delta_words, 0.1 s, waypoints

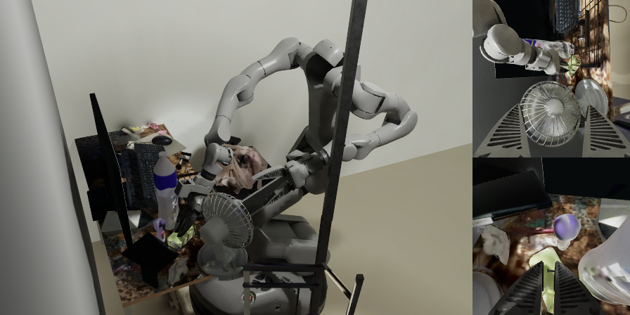R -215 1197 1258, -45 84 -31, -52 4 85, 21. L 86 1012 1269, -89 34 -31, 34 94 7, 119. Camera 1241, 0 56 83, 100 0 0

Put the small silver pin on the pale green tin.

R right 16 up 40 away 21 ccw 1 tipright 1 open 2
